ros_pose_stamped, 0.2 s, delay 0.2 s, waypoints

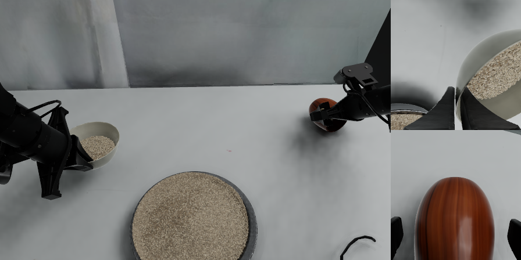R 543 -355 54, 65 24 -72, 33 -94 -2, 99. L 332 209 108, 32 -28 -90, 94 16 29, 5. Camera 12 -18 494, 73 2 -69, 1 -100 -2
right_pose: {position: {x: 0.5427, y: -0.3548, z: 0.0540}, orientation: {x: -0.916, y: -0.154, z: -0.364, w: 0.072}}
right_gripper: {position: 0.0995}
left_pose: {position: {x: 0.3324, y: 0.2088, z: 0.1080}, orientation: {x: 0.646, y: 0.731, z: 0.002, w: 0.219}}
left_gripper: {position: 0.0050}

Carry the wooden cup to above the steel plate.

right_pose: {position: {x: 0.5547, y: -0.3515, z: 0.0373}, orientation: {x: -0.915, y: -0.156, z: -0.366, w: 0.071}}
right_gripper: {position: 0.0998}
left_pose: {position: {x: 0.3321, y: 0.2090, z: 0.1076}, orientation: {x: 0.646, y: 0.731, z: 0.001, w: 0.219}}
left_gripper: {position: 0.0000}
